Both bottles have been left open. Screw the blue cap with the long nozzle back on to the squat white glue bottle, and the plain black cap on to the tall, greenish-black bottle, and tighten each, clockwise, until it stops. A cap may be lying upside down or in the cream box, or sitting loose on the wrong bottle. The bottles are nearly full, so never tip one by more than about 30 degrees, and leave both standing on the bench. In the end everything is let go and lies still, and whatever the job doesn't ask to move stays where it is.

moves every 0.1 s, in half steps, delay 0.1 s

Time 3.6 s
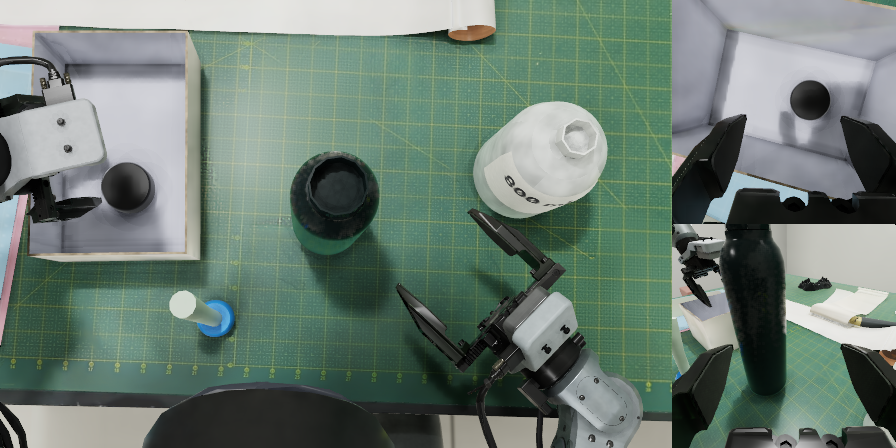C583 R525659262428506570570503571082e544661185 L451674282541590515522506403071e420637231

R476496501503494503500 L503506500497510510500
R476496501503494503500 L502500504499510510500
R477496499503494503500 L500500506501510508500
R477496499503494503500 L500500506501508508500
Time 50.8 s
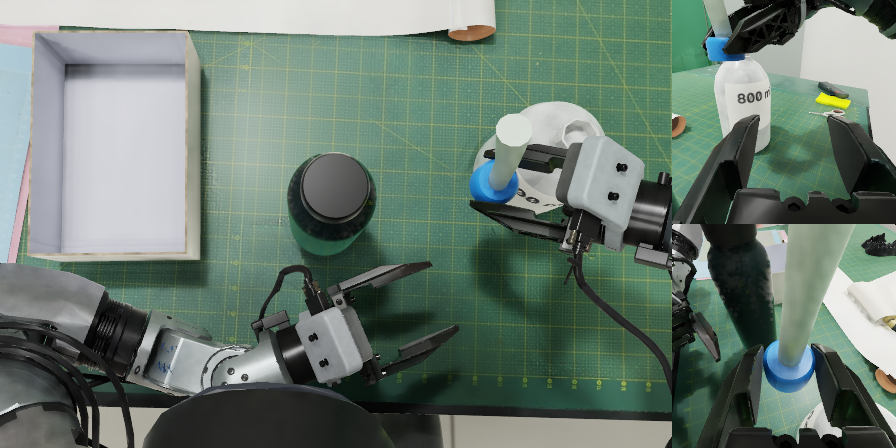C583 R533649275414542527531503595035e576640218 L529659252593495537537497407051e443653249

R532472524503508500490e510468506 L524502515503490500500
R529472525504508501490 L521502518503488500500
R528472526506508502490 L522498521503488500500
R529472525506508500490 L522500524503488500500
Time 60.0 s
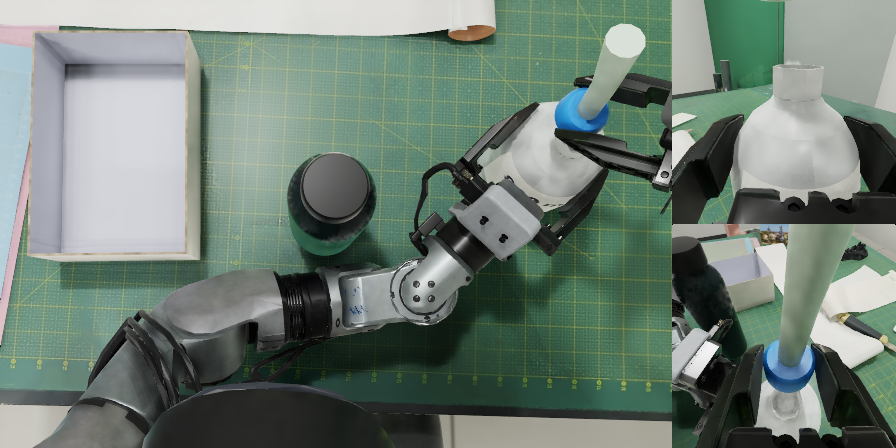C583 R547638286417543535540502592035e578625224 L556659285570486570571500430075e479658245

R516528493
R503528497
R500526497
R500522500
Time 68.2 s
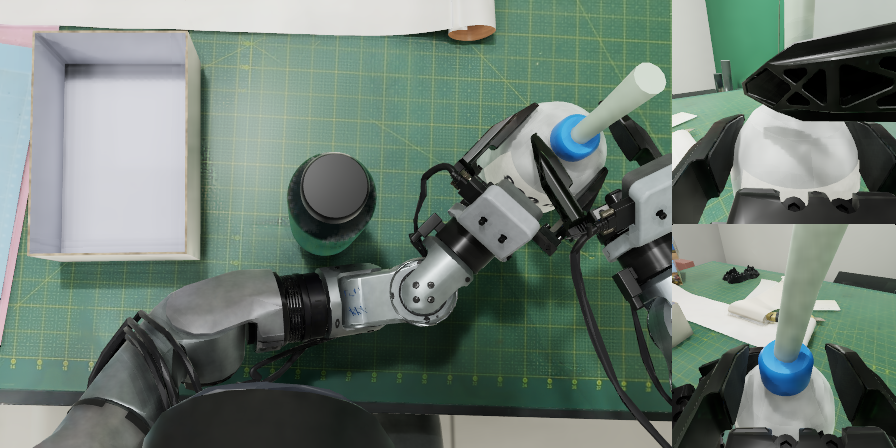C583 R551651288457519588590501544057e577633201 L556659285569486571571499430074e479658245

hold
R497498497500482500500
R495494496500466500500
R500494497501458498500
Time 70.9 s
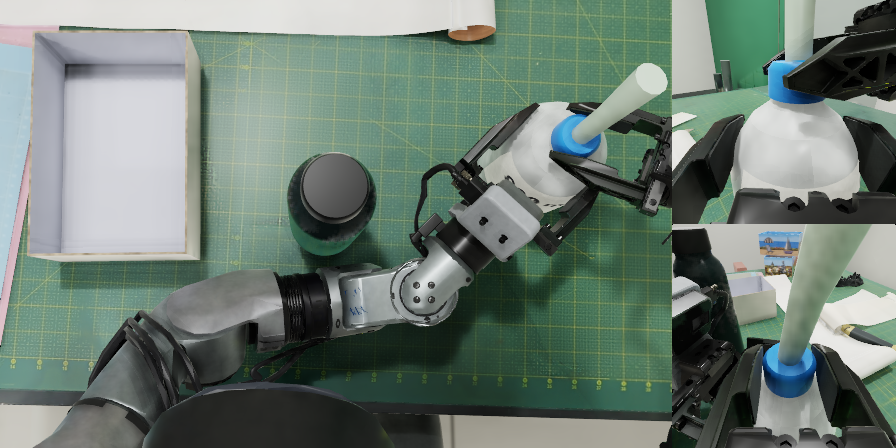C583 R549650285409518538539502592036e576637222 L556659285569486571571499430074e479658245

R502502501500516500490
R502504504500532500490
R502506507499544502490
R500500500500500500490
R500500500500500500490
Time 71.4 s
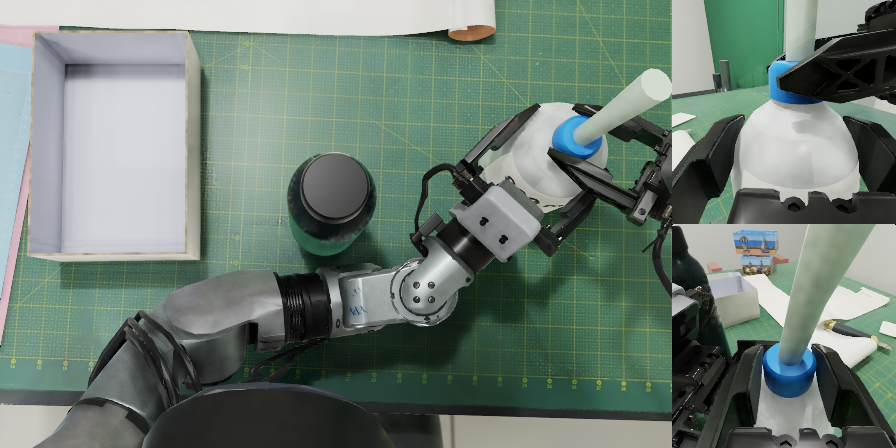C583 R549650285416518551552500585036e577636216 L556659285569486571571499430074e479658245

R506506500
R504502498500508500490
hold
R501504498
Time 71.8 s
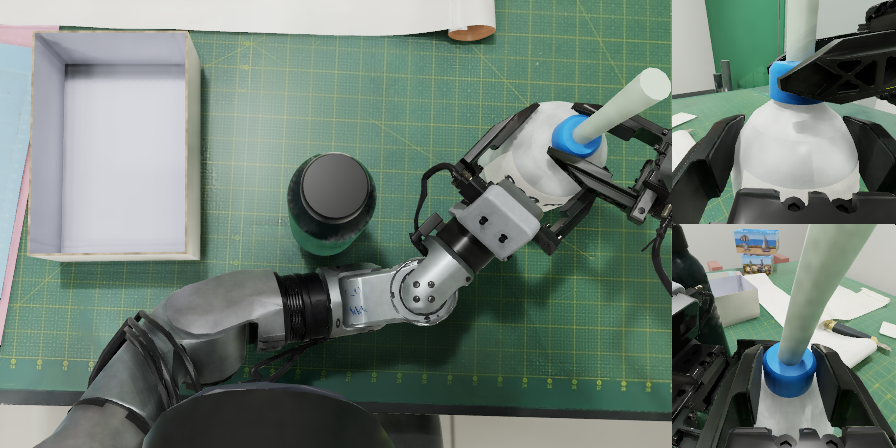C583 R549650286416519551551499586036e577636216 L556659285569486571571499430074e479658245

R503504500499510502490
R503504500499518502490
R504504501496522502490
R503502503497522500490
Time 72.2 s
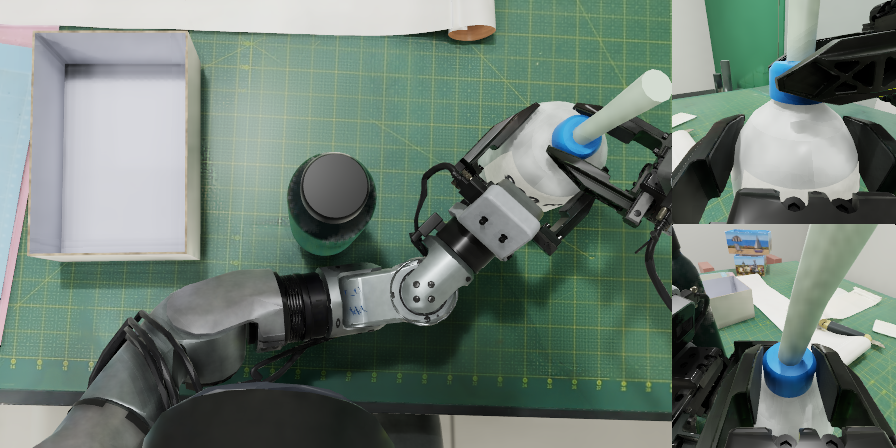C583 R550650286419518556557499582036e578635214 L556659285569486571571499430074e479658245

R503502503497522500490
R500500500500500500490
R500500500500500500490
hold
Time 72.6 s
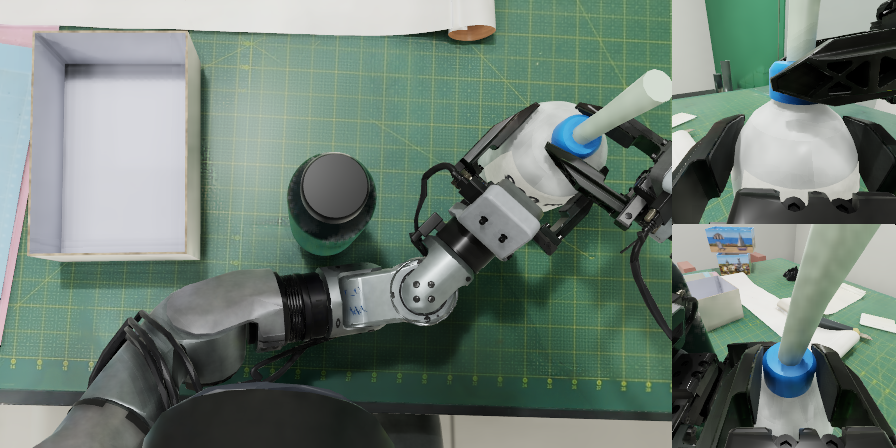C583 R550650286424519562563499578035e578634211 L556659285569486571571499430074e479658245

hold
hold
hold
R503500500500508500490
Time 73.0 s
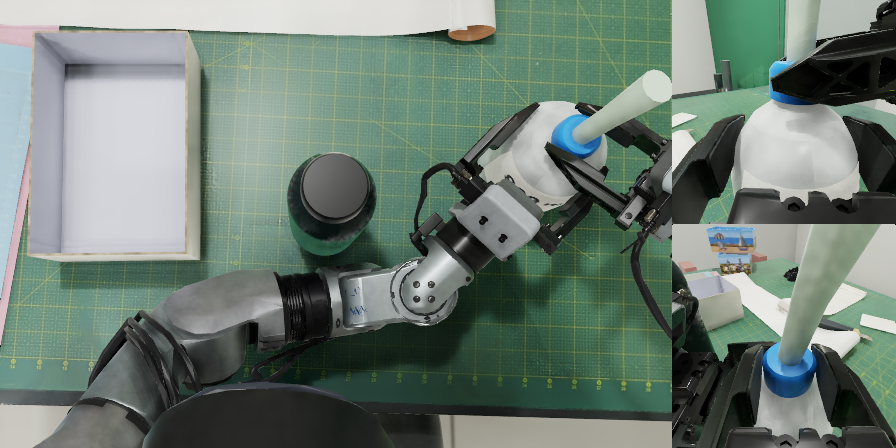C583 R550650286424519562563498578035e578634211 L556659285569486571571499430074e479658245

R503500500500514500490
R502500501500518500490
R500500500500500500490 L499504502
R500500500500500500490 L499504502
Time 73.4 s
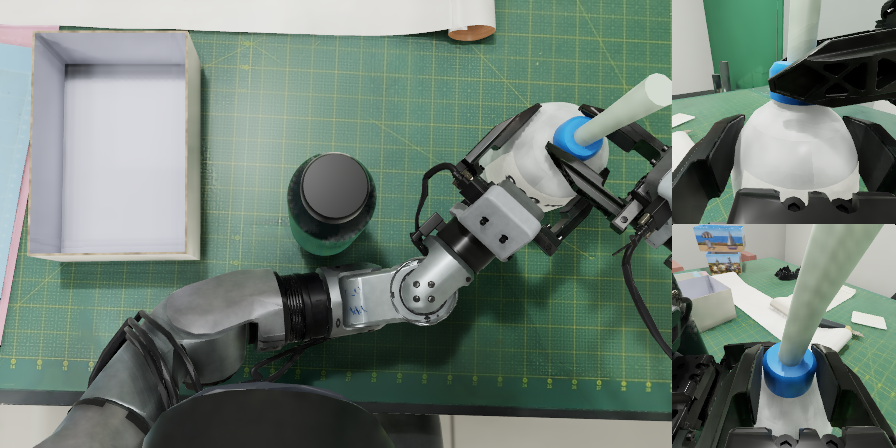C583 R550650286428520567568497573035e578633209 L556659285570486570571499429074e479658245

L500504500
L500504500
L499504502
L499504502
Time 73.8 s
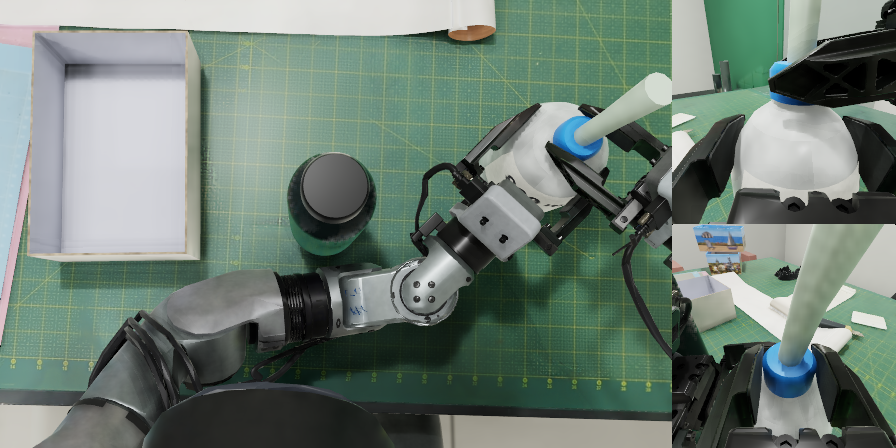C583 R550650286428520567568497574035e578633209 L556659285570486570571499429073e479658245

R500500500500500500528 L499502502499500502514
R500500500500500500528 L500500500500500500509
R509496492500500500524 L500492500500498500506
R516490485500500500506 L500478500500494497500
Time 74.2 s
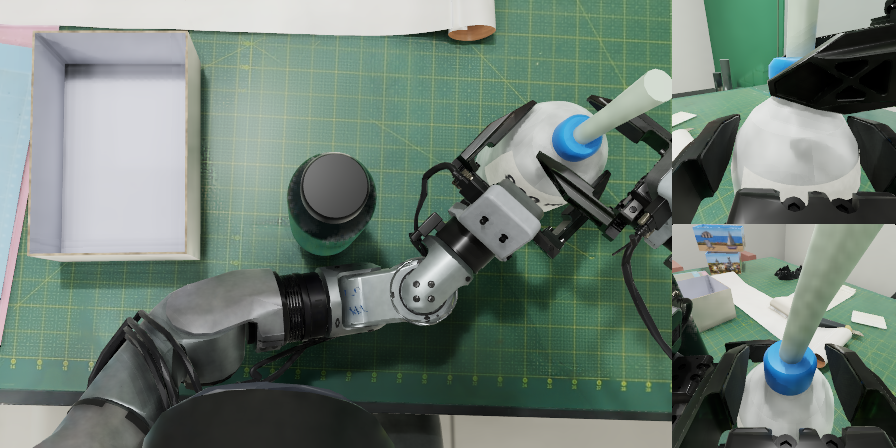C583 R550650286428520567568498573059e578633208 L556659285570487571571500430081e479658245

R515488489 L501478498500494497500
R513478490 L500476497501496496500
R518476489 L498472496502498494500
R521474484 L495466493504498493500
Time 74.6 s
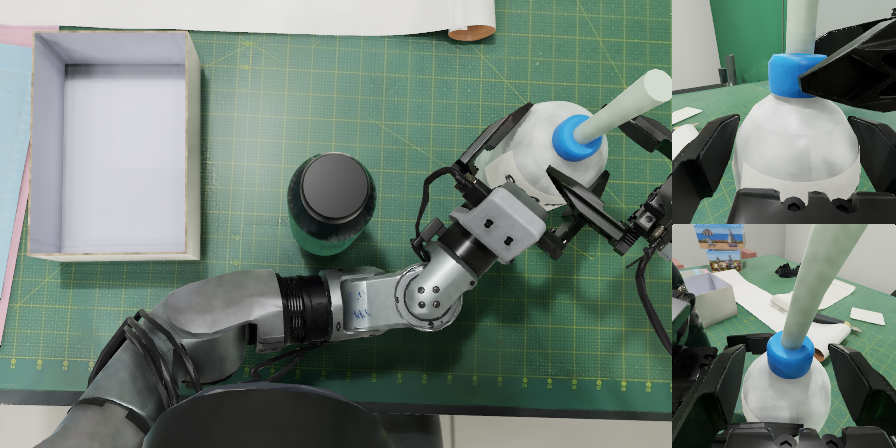C583 R553649283429521567568498573062e578631206 L556660285567490573574501432082e479658245

R523470485 L495464493504498493500
R515476492 L499466492505498491500
R516474493504500501511 L496466489505500491500
R518474489503500503511 L491466482505502491500
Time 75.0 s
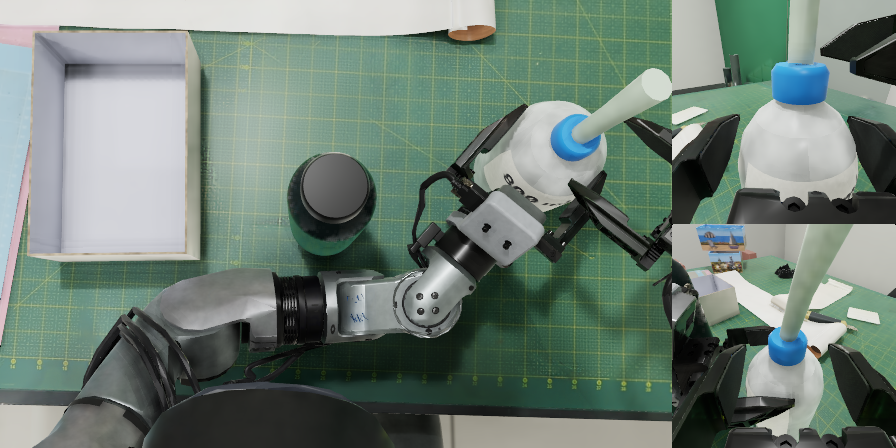C583 R556646280428521567568498574064e578629204 L554658285566490575575501434082e477658246

R522472487502502501506 L488464477504504493500
R522470487 L491466474504504493500
R522470487 L494466474504504493500
R519472487 L494466476503504490500
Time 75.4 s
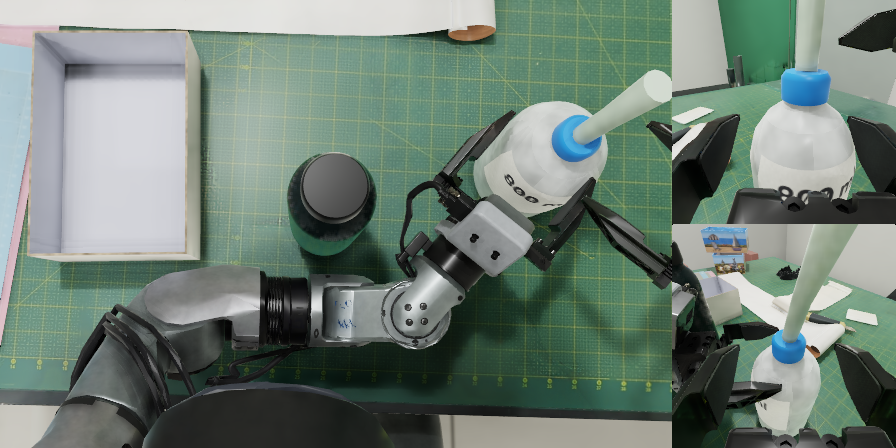C583 R558643277428521566567498574072e578627202 L551657283565490575576501435082e474658247

R515478492 L496470480502504491500
R515480495503500503510 L496470480502504491500
R517480496503500503510 L497472479502504494500
R518482494502500504506 L497472482501504493500
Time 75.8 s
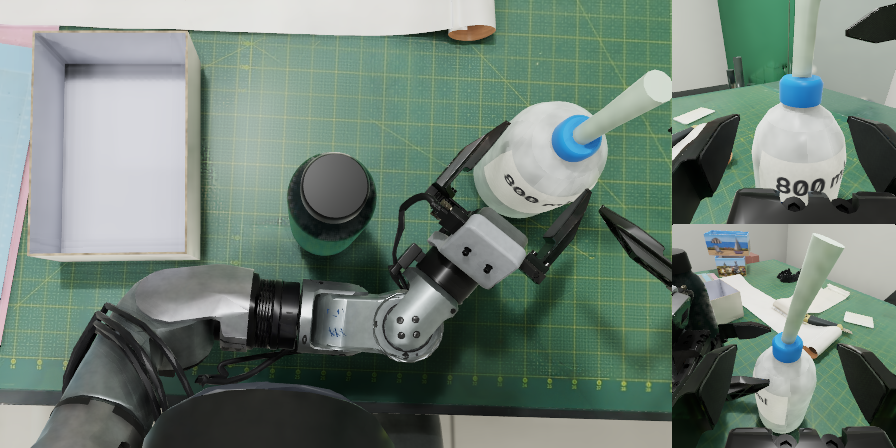C583 R560640276428520566567497574078e578626201 L550655280565490575576501435082e473658248

R517482496 L500472482501504493500
R515484497 L497472485502504491500
R514486496 L497472485504504493500
R514488496502500501500 L499472486504504493500
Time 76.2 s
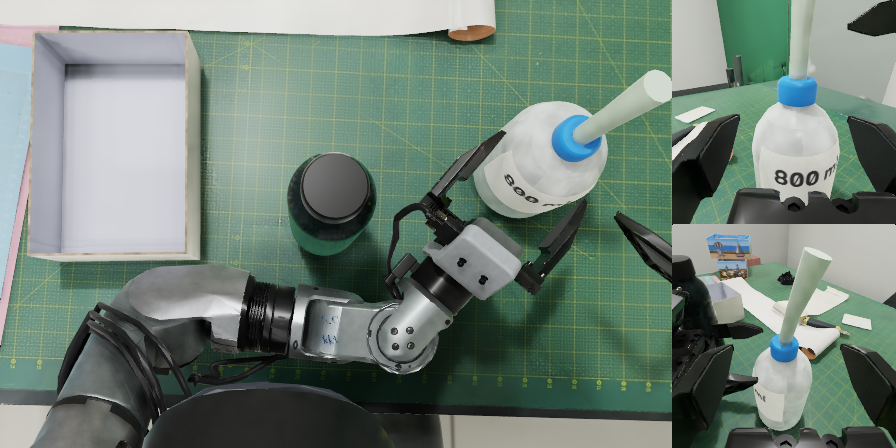C583 R563637275427520565566497575081e578625201 L548654278566491575575501434082e471658248

R513488498 L502472486502504491500
R513488498 L500472487502502491500e500502497
R511486499502500504500 L499472489502502491500
R511486499 L498472490502502491500
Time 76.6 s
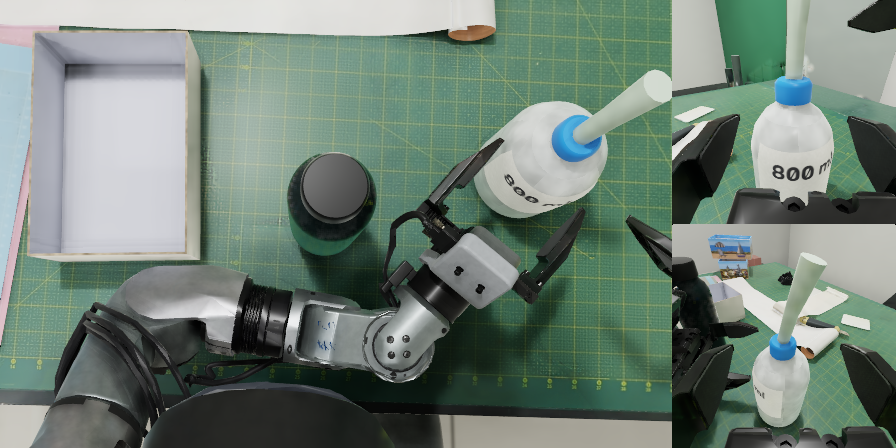C583 R564636274426520565566497575081e578625201 L548654276566492575575501434082e471658248

R513488498 L498468490505502491500
R511488496 L498470490504502493500
R511488496502500501500 L498470490502502491500
R510488498 L498470490502502491500
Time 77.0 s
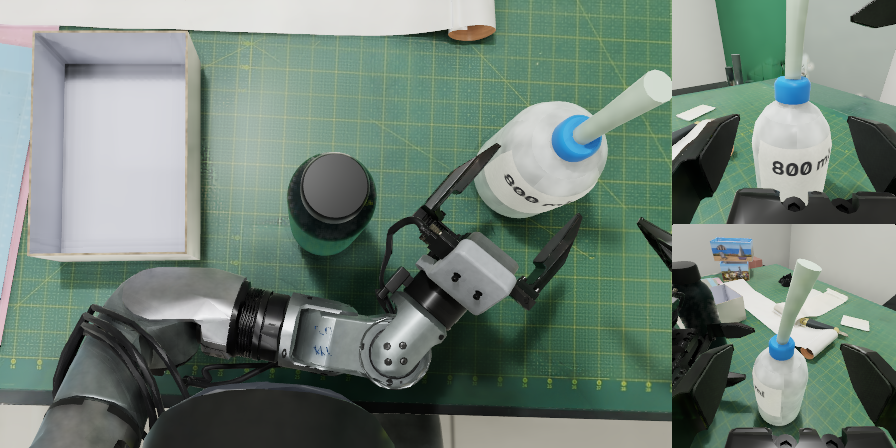C583 R565635273426519564565497576081e578624201 L547653275566493575575502434082e470659248

R511488499 L499472492502502491500
R511488499502500504500 L499472492502502491500
R508490499 L501474493502502491500
R506494500 L501476496502504491500
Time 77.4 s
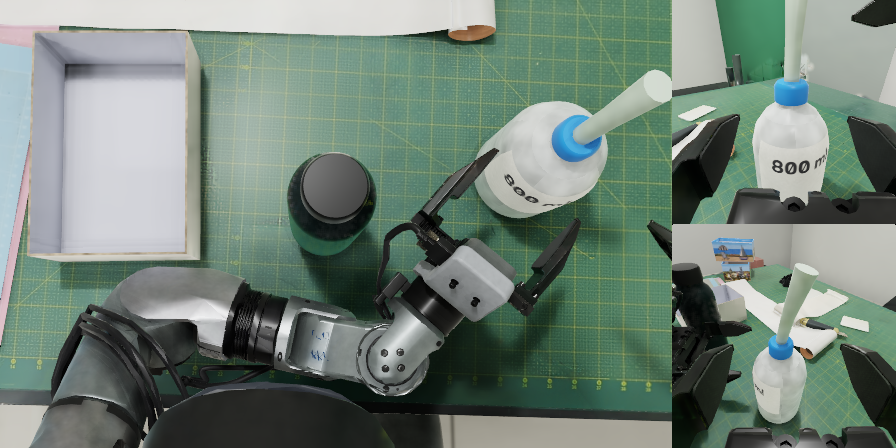C583 R567633273425519564565497576081e578624202 L546652274566493575575502434082e470659248

R503498500 L503476497502504491500
R504498501 L503476497502502491500
R504498501 L504474495503502490500
L503480497502502491500
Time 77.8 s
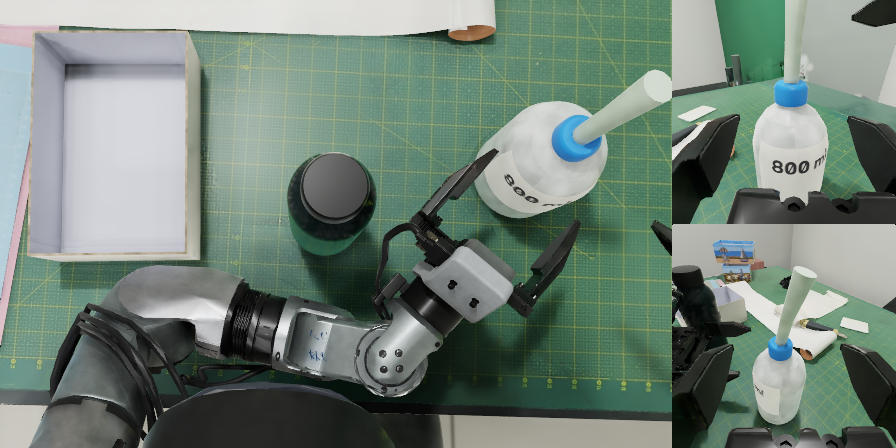C583 R567633273425518564565497576081e578624202 L546652274566492574575501434082e469658248

L501484498501502493500
L501488498
L500494500
hold
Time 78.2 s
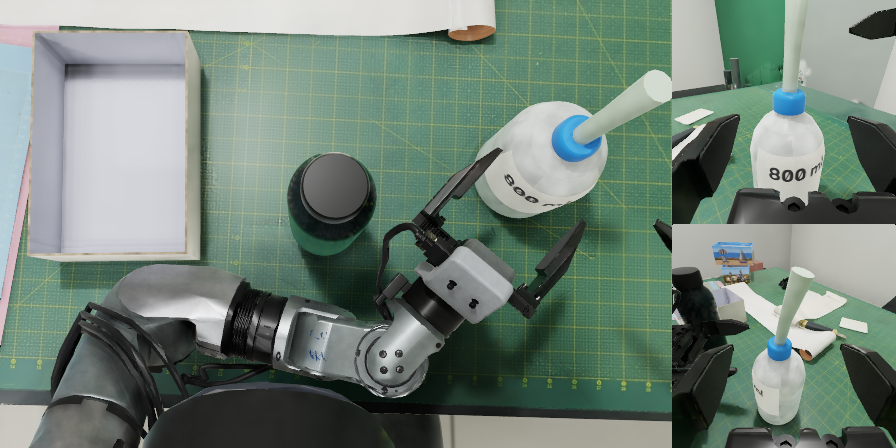C583 R567633273425518564565498576081e578624202 L547650273566490574574499433082e470658249

hold
hold
hold
hold
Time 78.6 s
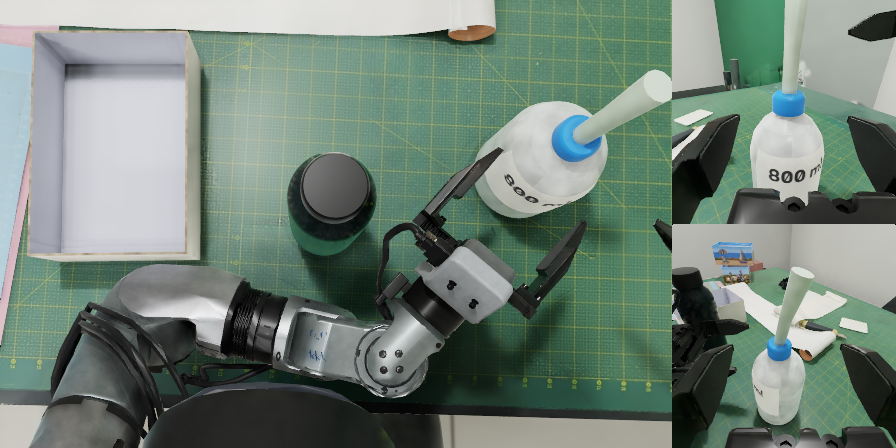C583 R567633273425518564565498576081e578624202 L547649273567490574574499433082e470658249

hold
hold
hold
hold
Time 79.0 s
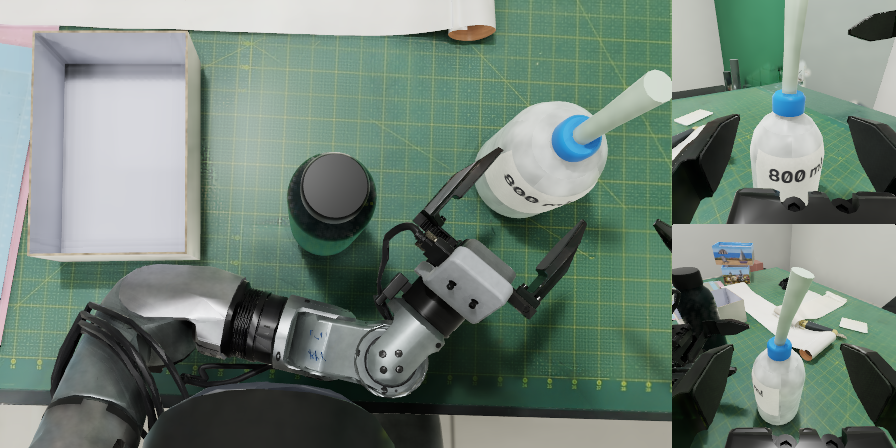C583 R567633273425518564565498576081e578624202 L547649273567490574574499433082e470658249

hold
hold
hold
hold
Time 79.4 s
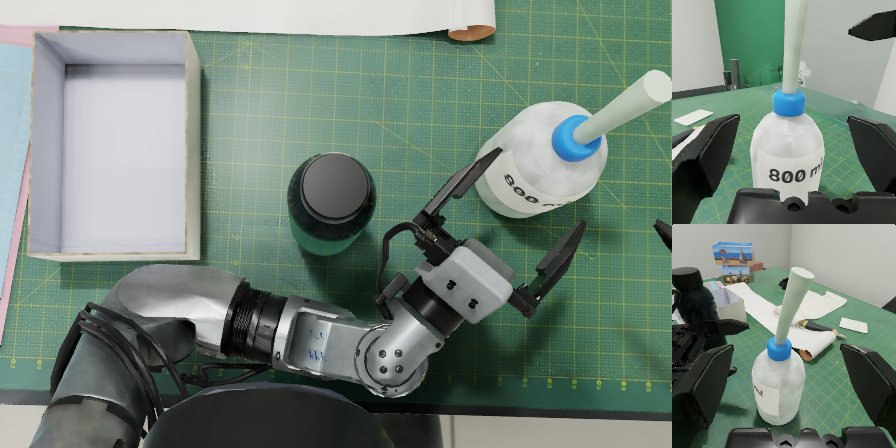C583 R567633273425518564565498576081e578624202 L547649273567490574574499433082e470658249

done
